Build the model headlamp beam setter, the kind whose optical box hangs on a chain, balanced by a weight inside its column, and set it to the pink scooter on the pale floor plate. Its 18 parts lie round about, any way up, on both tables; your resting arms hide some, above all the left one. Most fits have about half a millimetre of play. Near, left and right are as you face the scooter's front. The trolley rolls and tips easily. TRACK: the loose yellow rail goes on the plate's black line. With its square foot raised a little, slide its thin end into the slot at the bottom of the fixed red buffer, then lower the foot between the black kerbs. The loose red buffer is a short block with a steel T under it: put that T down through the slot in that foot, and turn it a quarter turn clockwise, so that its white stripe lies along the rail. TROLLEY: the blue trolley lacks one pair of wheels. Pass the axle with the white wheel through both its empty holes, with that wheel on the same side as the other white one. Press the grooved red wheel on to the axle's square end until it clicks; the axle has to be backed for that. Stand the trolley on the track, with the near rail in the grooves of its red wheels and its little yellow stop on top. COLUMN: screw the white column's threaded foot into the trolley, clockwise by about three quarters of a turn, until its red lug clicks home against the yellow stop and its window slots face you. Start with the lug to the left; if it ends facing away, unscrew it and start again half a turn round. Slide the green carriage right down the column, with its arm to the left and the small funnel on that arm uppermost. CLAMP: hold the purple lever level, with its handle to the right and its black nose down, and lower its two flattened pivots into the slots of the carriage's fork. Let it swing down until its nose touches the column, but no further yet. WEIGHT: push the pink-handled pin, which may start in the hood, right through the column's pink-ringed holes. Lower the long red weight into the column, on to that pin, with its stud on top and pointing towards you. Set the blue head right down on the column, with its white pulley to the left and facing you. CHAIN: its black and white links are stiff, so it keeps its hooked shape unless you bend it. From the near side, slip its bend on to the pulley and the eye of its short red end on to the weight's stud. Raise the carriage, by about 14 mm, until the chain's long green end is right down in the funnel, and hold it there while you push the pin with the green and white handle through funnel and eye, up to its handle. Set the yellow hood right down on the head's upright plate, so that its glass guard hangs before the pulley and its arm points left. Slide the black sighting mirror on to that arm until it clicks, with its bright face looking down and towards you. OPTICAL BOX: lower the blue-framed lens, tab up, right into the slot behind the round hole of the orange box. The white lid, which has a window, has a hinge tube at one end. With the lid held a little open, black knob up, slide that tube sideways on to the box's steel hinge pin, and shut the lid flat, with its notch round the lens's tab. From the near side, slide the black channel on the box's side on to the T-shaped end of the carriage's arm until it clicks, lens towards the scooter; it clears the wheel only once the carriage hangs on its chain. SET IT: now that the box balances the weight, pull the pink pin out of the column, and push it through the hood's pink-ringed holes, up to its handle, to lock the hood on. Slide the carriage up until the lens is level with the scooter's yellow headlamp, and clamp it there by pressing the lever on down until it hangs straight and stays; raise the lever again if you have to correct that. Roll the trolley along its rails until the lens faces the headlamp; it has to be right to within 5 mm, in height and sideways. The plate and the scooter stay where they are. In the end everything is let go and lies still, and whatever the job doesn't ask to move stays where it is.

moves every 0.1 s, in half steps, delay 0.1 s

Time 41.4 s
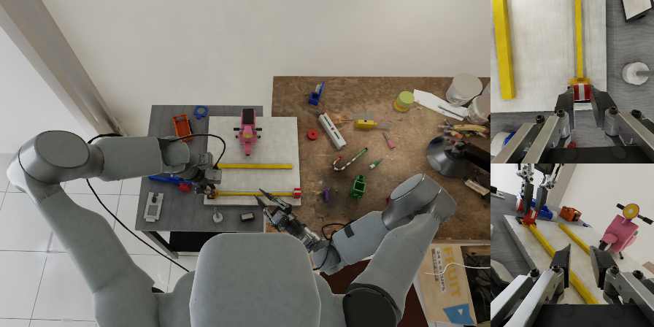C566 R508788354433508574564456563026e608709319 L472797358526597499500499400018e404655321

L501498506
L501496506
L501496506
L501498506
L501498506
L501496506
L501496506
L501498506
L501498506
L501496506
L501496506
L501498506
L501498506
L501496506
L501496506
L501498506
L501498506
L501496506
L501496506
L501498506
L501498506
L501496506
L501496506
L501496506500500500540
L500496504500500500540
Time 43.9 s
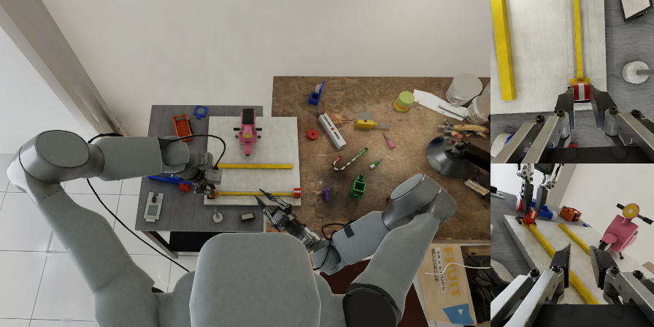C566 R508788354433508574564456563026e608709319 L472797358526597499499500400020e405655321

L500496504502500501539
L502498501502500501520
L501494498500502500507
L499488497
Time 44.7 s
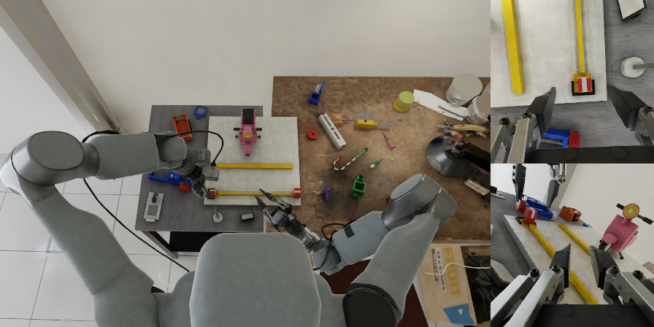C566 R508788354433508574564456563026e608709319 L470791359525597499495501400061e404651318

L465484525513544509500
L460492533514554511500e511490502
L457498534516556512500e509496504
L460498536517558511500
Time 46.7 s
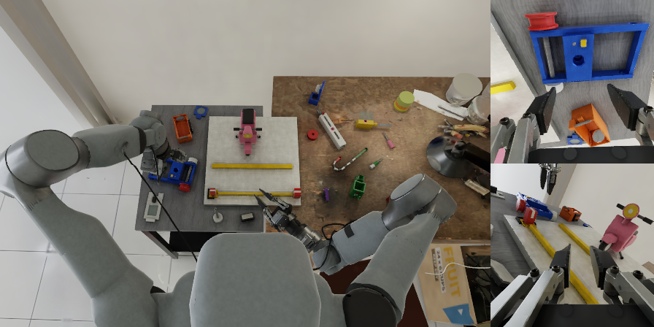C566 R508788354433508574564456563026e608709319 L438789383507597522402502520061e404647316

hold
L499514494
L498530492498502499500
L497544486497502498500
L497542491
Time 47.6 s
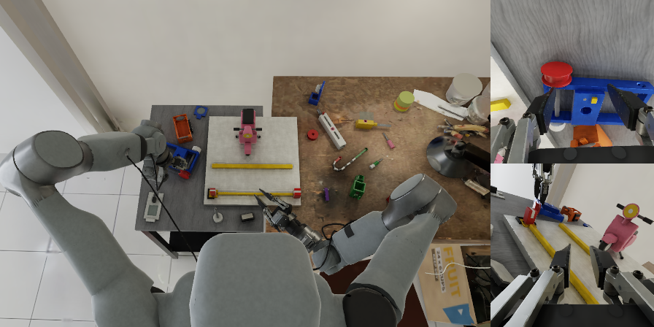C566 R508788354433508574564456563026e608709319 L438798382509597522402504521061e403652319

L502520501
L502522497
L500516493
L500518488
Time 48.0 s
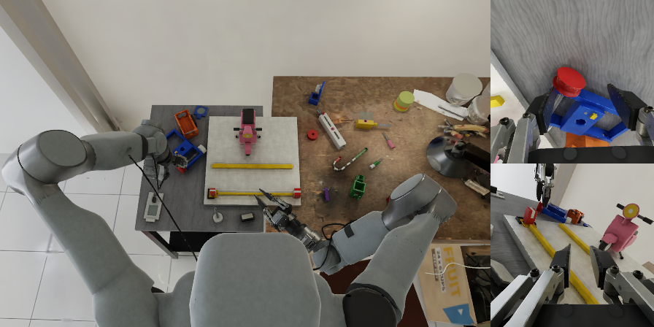C566 R508788354433508574564456563026e608709319 L438799384509597523402504521061e404654320

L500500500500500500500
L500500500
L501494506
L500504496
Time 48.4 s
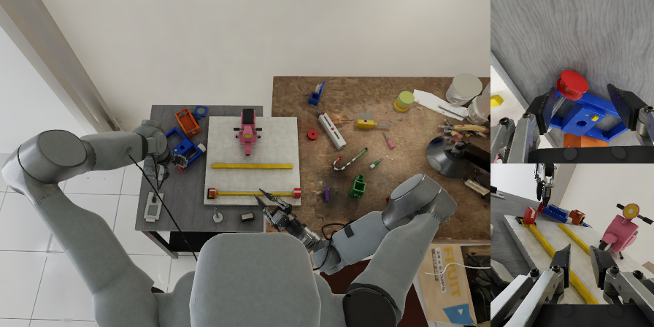C566 R508788354433508574564456563026e608709319 L438799384509597524402504521062e404653319

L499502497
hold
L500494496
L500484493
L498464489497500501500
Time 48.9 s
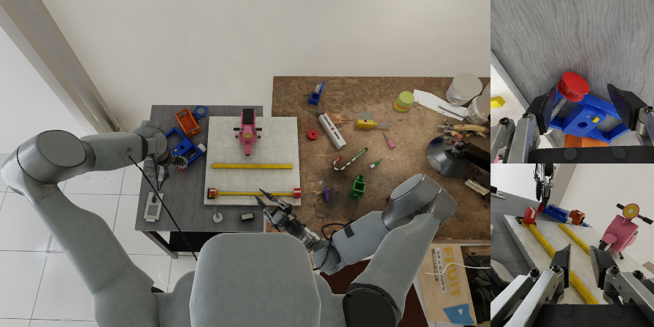C566 R508788354433508574564456563026e608709319 L438798383509597523402504521062e403652318

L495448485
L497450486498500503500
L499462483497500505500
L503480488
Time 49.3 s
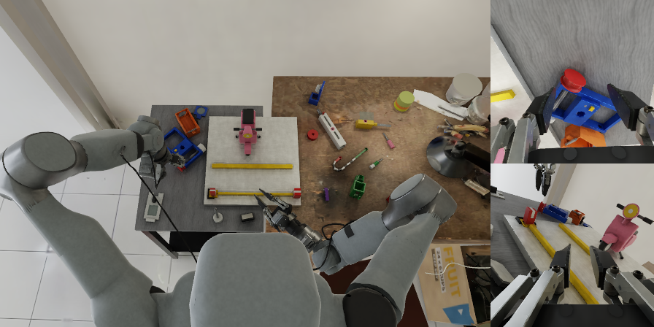C566 R508788354433508574564456563026e608709319 L437790380507598521402503520062e402647315

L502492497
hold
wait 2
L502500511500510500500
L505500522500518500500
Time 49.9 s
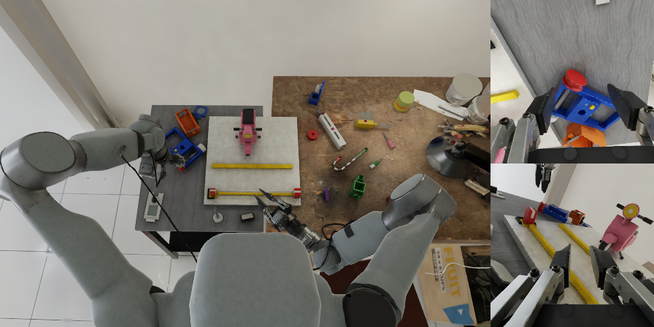C566 R508788354433508574564456563026e608709319 L437789379507598520402502522062e403646314

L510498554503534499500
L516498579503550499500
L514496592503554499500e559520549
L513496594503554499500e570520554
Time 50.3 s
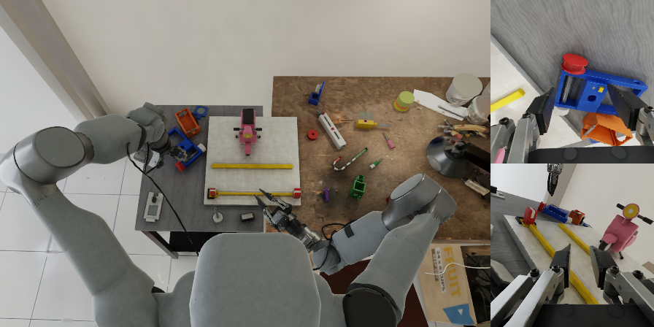C566 R508788354433508574564456563026e608709319 L441789389514597518413503549062e407649319

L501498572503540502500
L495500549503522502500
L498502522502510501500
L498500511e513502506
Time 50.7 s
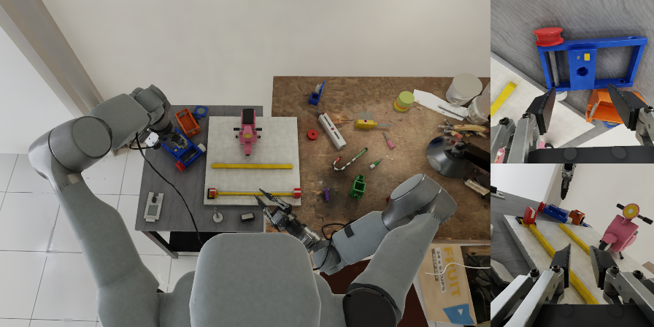C566 R508788354433508574564456563026e608709319 L442788401518597515429502570062e416652326

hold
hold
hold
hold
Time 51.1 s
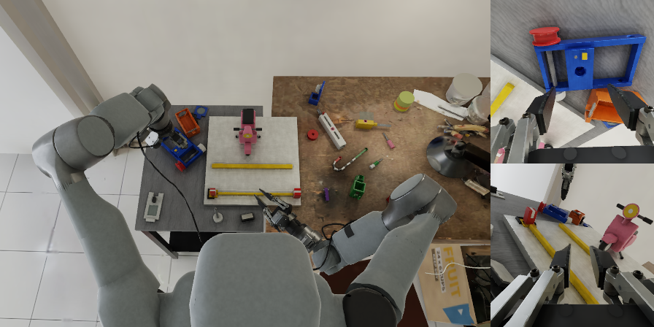C566 R508788354433508574564456563026e608709319 L442789401517597515429502570062e417652326

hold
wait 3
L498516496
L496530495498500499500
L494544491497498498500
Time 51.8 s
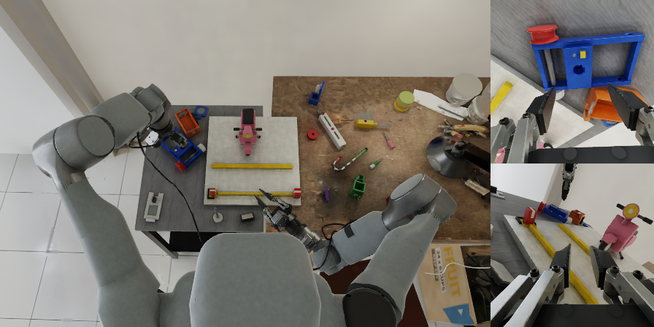C566 R508788354433508574564456563026e608709319 L442790401518597515429502570062e417653327

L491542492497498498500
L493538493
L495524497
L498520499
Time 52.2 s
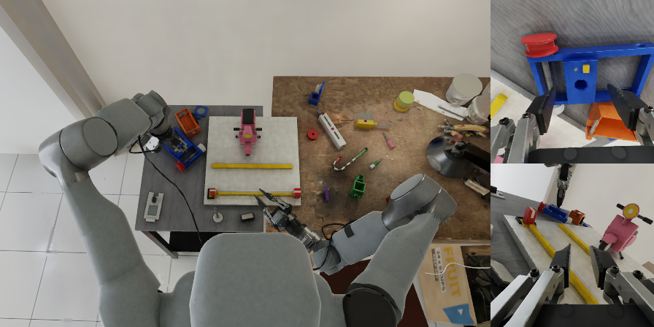C566 R508788354433508574564456563026e608709319 L441797400519597514428504570062e417658329

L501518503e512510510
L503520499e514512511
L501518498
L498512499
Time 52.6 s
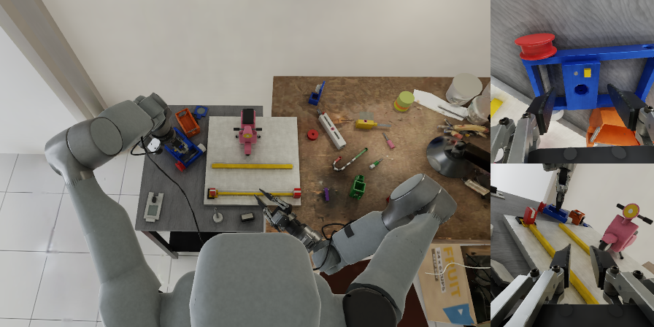C566 R508788354433508574564456563026e608709319 L441800400519597514428504570062e419659330

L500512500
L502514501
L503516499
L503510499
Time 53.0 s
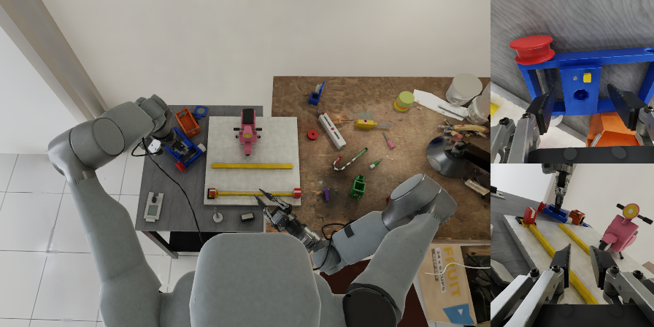C566 R508788354433508574564456563026e608709319 L441802400519597514428504570062e419661331

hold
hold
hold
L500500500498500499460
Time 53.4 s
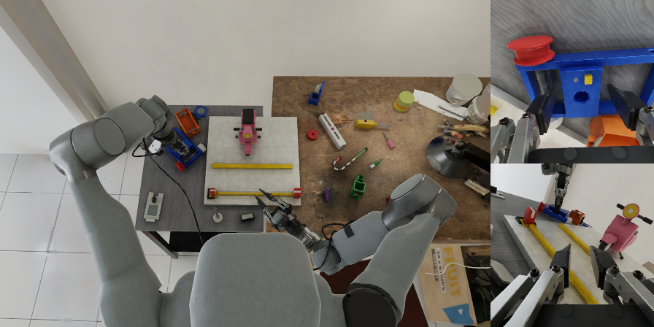C566 R508788354433508574564456563026e608709319 L442803400519597514428504570062e419661331

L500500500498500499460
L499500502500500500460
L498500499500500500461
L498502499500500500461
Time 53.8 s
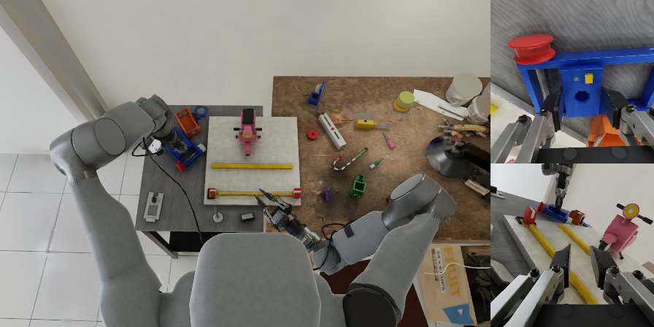C566 R508788354433508574564456563026e608709319 L442803401519597513428505570040e419662331

L500502500500500500461
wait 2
R493484488 L498494499
R486470474 L498488499
R473440449 L503470495500496496490
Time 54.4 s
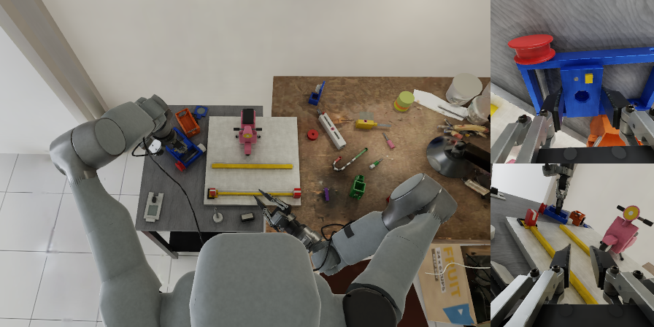C566 R507786353433508574564455563026e609708319 L442803400519597513428505570040e418661331

R465418432 L506452494499492490490
R468426439 L515436484501480477490
R476446456 L526432474502470463490
R490474479 L531432458501464453490
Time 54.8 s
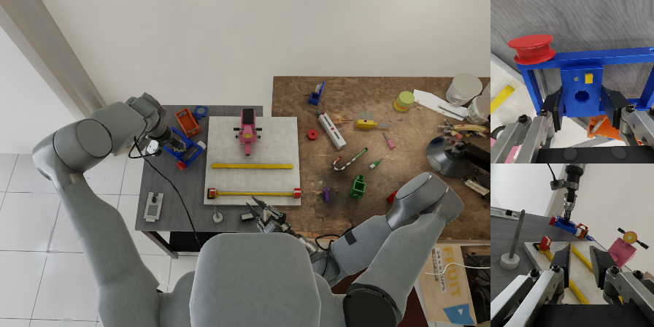C566 R501772341433509574564455563026e611705318 L444793396531594516421516559040e409657324

R498490492e508504491 L536432454499462450490
Re508504491 L537434453495464445490
L538436455495466442490
L533442457490468441490
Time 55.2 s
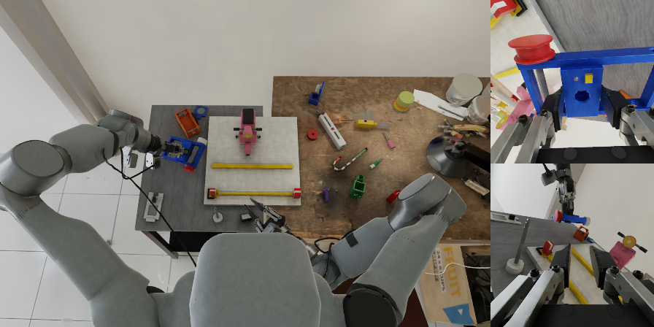C566 R501771340433508574564456563026e611705317 L450781387558577526420548536040e391657309

L532444454488472440490
L528448456487474439490e432554432
L526452455485476438490e440562438
L525454457483478437490
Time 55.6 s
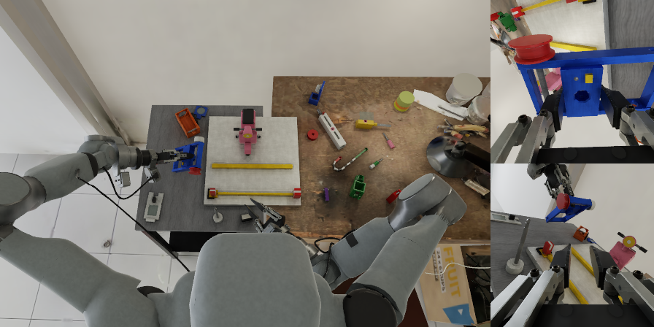C566 R501771340433508574564456563026e612705317 L454773379577555532438577518040e379664298

L524456459483478437490
L521460459481480438490
L519464455478482438490
L517466459475482439490
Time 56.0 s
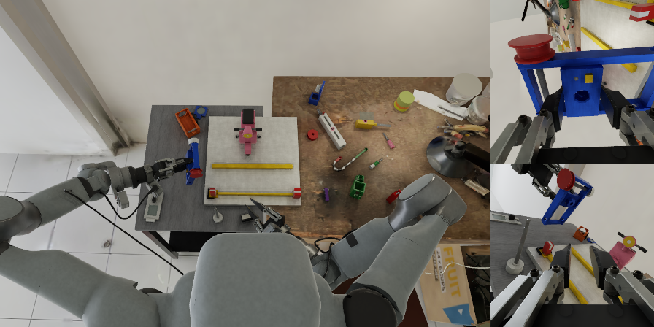C566 R501771340433508574564456563026e612705317 L458765371589523539475597499040e373675291

L514470459472482439490
L513472458471482441490
L511476460470480443490
L510478462467480443490
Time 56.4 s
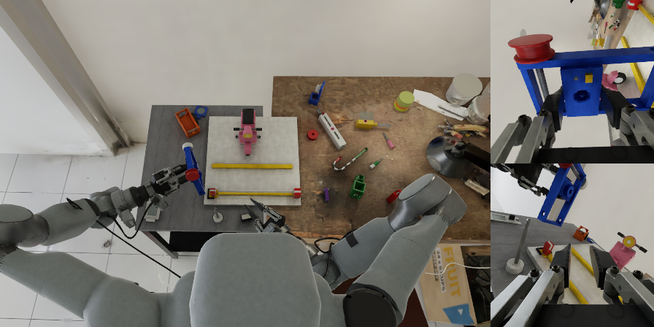C566 R501771340433508574564456563026e612705317 L459760364586496550517596479040e371684291

L510478459465480444490e491546480
L509482460461480446490e486540467
L505480463460478448490
L505482466458476451490
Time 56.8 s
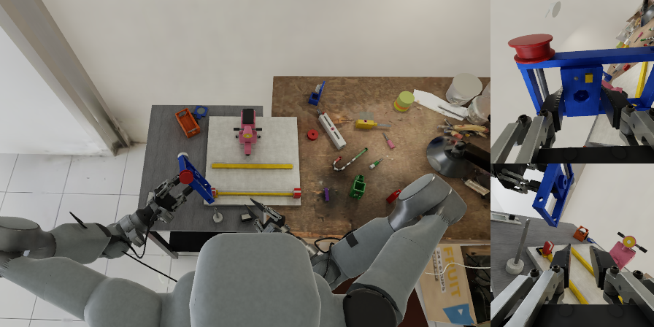C566 R501771340433508574564456563026e612705317 L459758356570481569558571461040e370692286

L507484464455476455490
L505488463453476458490e480506442
L504488464451476461490e478500431
L499488468449474465490
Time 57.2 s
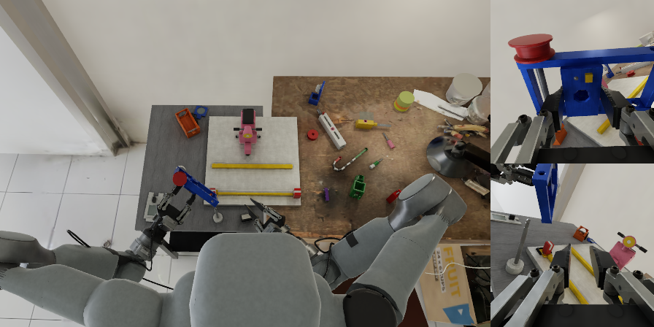C566 R501771340433508574564456563026e612705317 L458759351554489584579542455040e367694280

L503488469448474469490
L504490472449476477490
L506490475452480479490e485472390
L507490485469486482490
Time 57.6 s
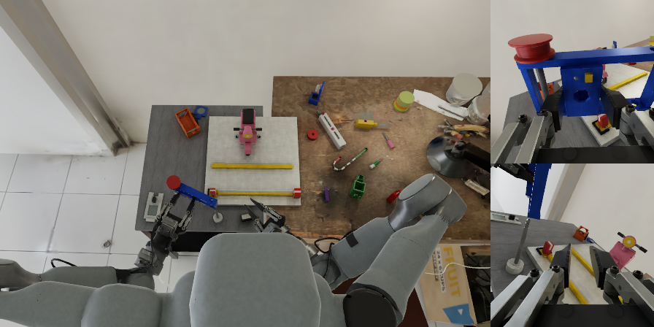C566 R501771340433508574564456563026e612705317 L456763345537517591592511461040e364690266

L507492493483490489490
L508496498492496495490
L509494501
L508488503
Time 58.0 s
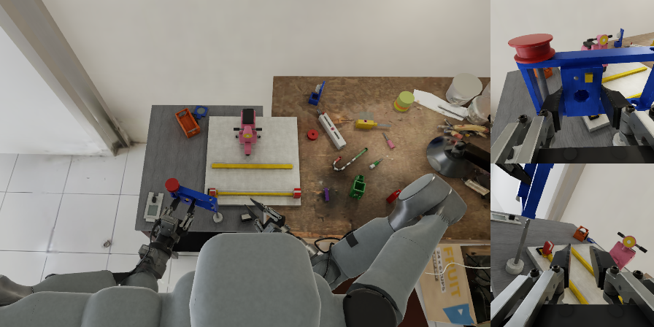C566 R501771340433508574564456563026e612705317 L456765343532529590594501467040e363688258

L507488504
L505488503
L505488503
L505486503
L505486503
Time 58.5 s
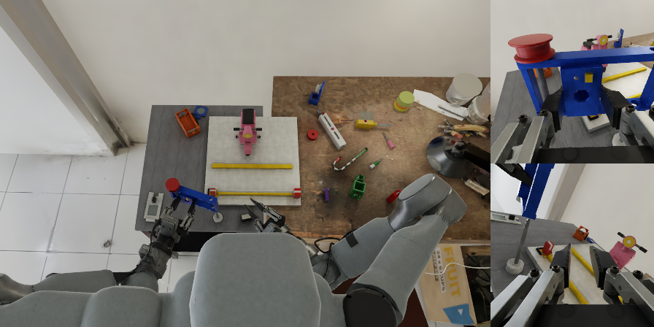C566 R501771340433508574564456563026e612705317 L456765343532528590594501467040e363688259

L505486503
L505486503
L505486503
L507486504
L507486504
L507490504
L508494505504504498490
L510500506504504498490
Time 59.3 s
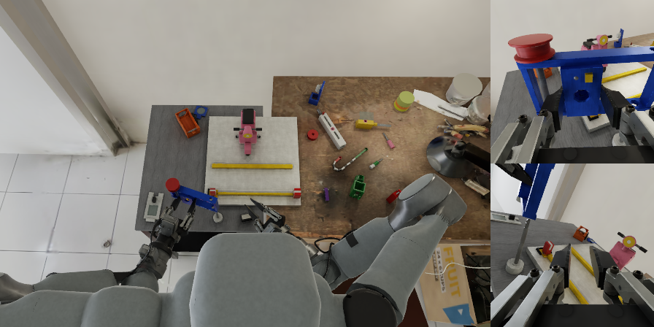C566 R501771340433508574564456563026e612705317 L456765343533528590594500466040e363689260

L508502505504504498490
L509500504
L506502502
L505502503
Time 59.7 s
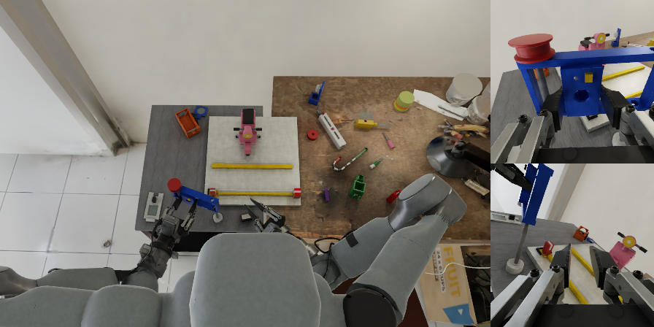C566 R501771340433508574564456563026e612705317 L457767344534528590593501465040e364689263

L506502502
L506502502
L506504502
L505502503e501510503
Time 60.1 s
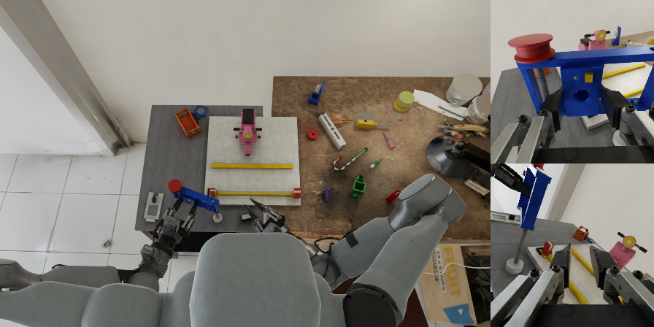C566 R501771340433508574564456563026e612705317 L457770344534528590593500465040e364691267

L505502503e500510500
L504502505
L503502502
L506500502
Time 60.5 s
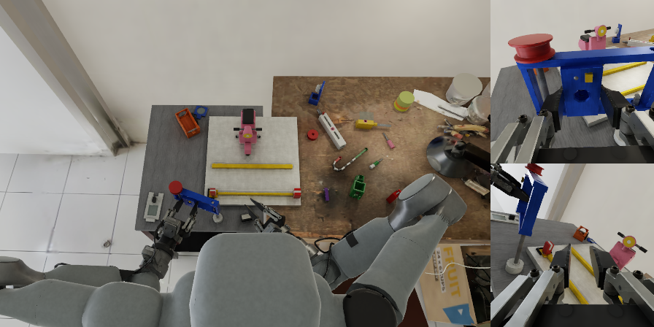C566 R501771340433508574564456563026e612705317 L457773344534528590593501464040e365693269

L505502503
L507502504
L507500504
L505502503e500510500
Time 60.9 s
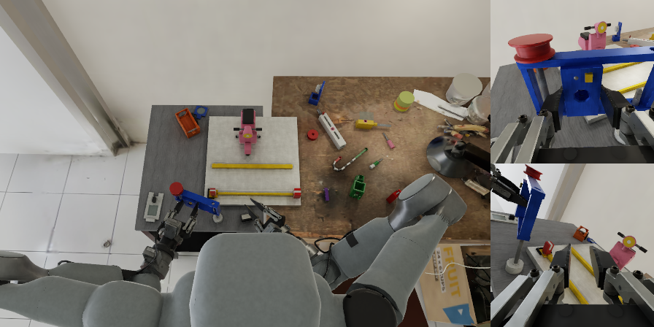C566 R501771340433508574564456563026e612705317 L457775344534528590593501464040e365694272

L505500503e500510496
L504502505
L504502505
L505502503
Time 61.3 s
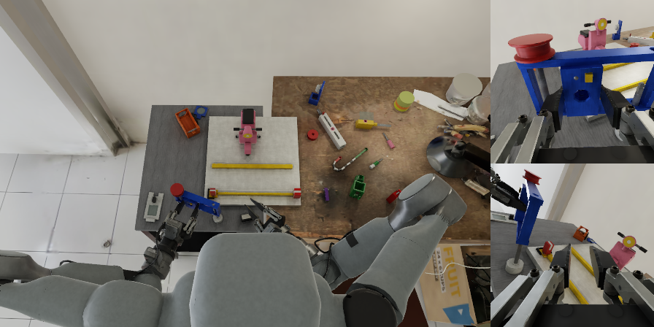C566 R501771340433508574564456563026e612705317 L457778344534528590593501464040e366696273

L505500503
L505502503
L505500503
L505502503e500512493
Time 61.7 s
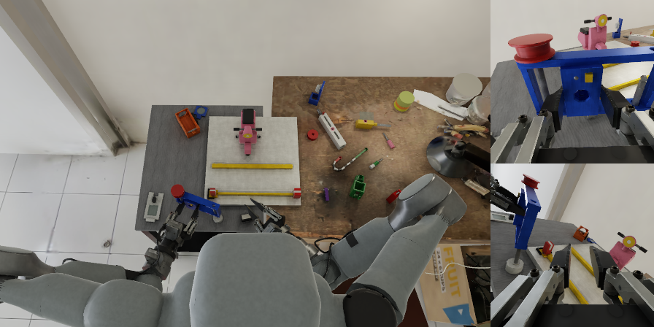C566 R501771340433508574564456563026e612705317 L457781344534528590593501464040e366698274

L507502504e499514490
L504502505
L502502504
L505502503
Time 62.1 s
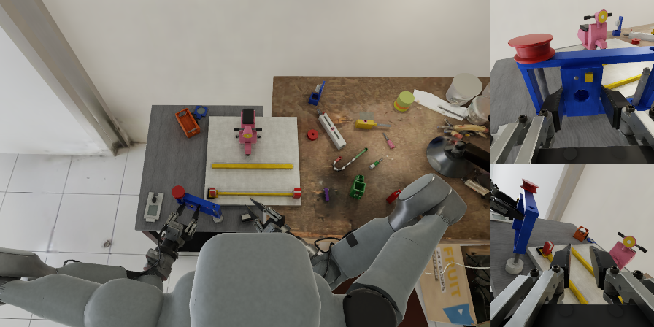C566 R501771340433508574564456563026e612705317 L457783344534528590593501464040e367701274

L505502503
L505502503
L504502505e502512494
L504502505e499512490
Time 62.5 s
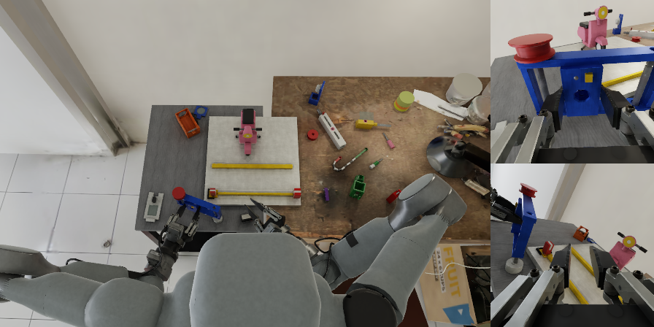C566 R501771340433508574564456563026e612705317 L457785344534528590593500464040e367702276

L504502505
L502504504
L505502503
L505502503
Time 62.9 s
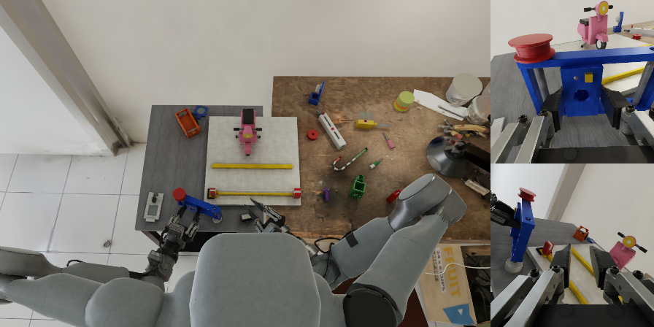C566 R501771340433508574564456563026e612705317 L457788344534528590593501464040e368705275

L506502506
L506502506e499512490
L504502505e499512487
L502504504
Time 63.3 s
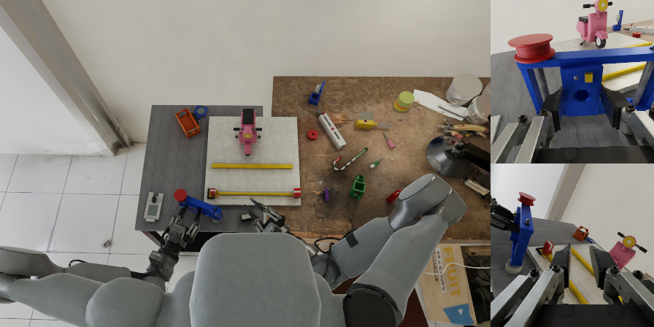C566 R501771340433508574564456563026e612705317 L457791344534528590593500464040e368707276

L502502504
L507500504
L500500500500500500490
L500500500
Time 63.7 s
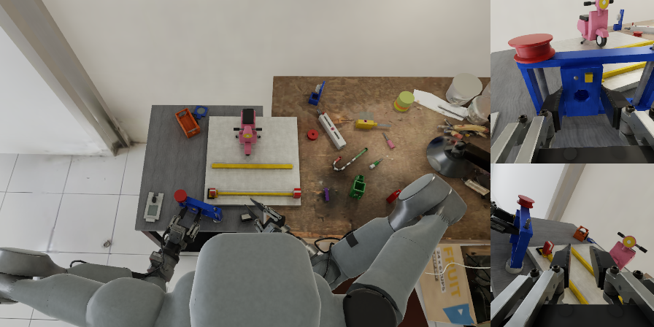C566 R501771340433508574564456563026e612705317 L457792344534527590593500464040e368708275

hold
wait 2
R508502510497500498536
R514506519494500494536
R539510544484500488526
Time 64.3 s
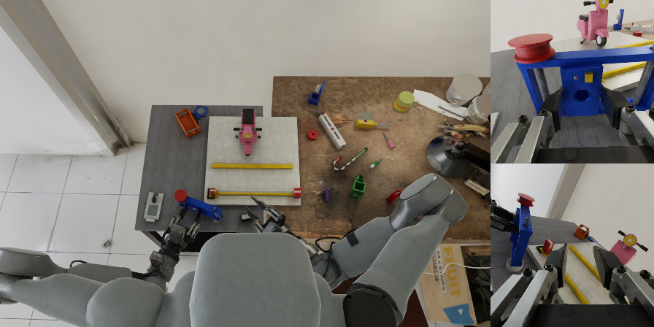C566 R501772341433511574563456564044e613702317 L457792344534527590593500464040e368708275

R555516562476500482509
R574510585474500478500
R579510591472498477500
R586506600473500476500e523378453
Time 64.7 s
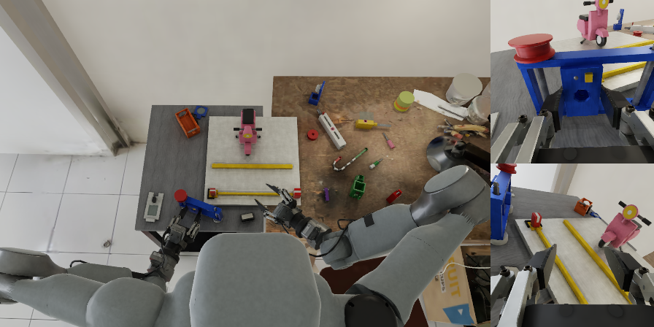C566 R515778355436538567556463574061e618680312 L457792344534527590593500464040e368708275

R586510603472500473500e514400456
R587510606472500473500
R588510607471500474500
R588514607472498473500
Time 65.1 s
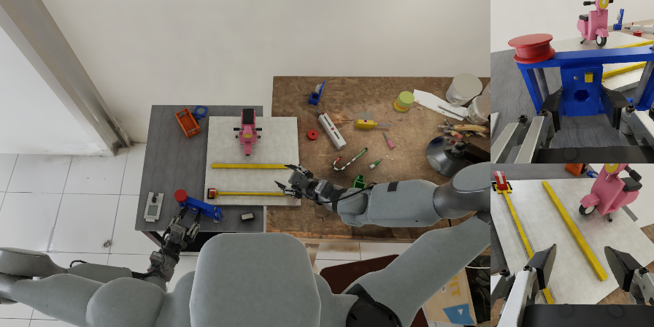C566 R531783373444564554549473583061e618662308 L457792344534527590593500464040e368708275

R592514609472498473500
R589514609472500473500e460484533
R590512612472500473500e453500544
R586514610471500474500
